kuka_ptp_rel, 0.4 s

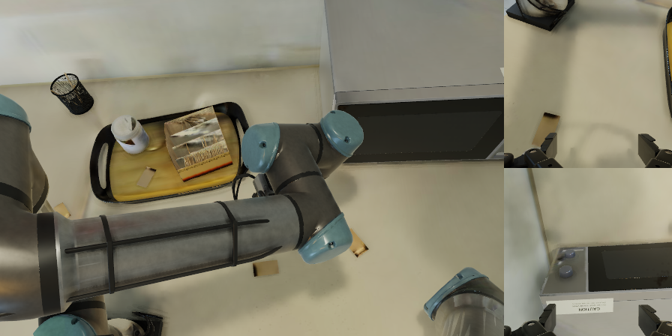R joints 44 -127 111 -94 -70 -40, 368 -459 430, 47 0 -88, 3 100 1, 87. L joints 23 -74 103 -89 -87 -2, 296 78 115, -16 48 -86, 92 39 6, 88. Camera 7 0 876, 47 13 -87, 6 -99 -11

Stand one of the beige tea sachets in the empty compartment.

L: PTP_REL {A1 -6.71, A2 7.76, A3 -1.60, A4 2.49, A5 -0.80, A6 1.68}
